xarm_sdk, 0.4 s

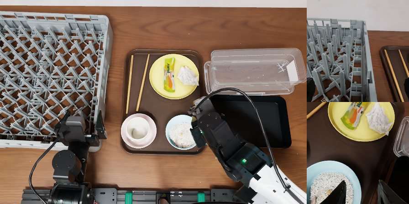R 241 -106 141, 67 20 -72, 41 -90 13, 31. L 244 241 155, 99 -2 -16, -2 -100 4, 91. Camera 26 34 896, 33 0 -94, 1 -100 0
right.set_servo_cartesian([240.6, -105.7, 141.1, 169.6, -43.3, 31.7])
right.set_gripper_position(288)
left.set_servo_cartesian([243.7, 241.0, 155.1, 166.3, -80.7, 12.7])
left.set_gripper_position(850)

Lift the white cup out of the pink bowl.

right.set_servo_cartesian([247.4, 6.8, 151.0, 180.1, -23.1, 40.9])
right.set_gripper_position(282)
